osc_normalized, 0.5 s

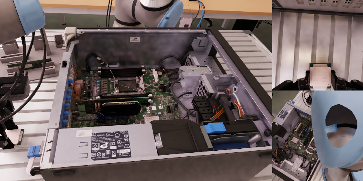R 481 -333 30, -1 1 -100, 100 6 -1, 45. Camera 771 -91 474, -68 13 -72, 12 99 7

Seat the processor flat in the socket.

[-0.083, 0.267, 0.634, 0.000, -0.012, -0.023, 0.31]
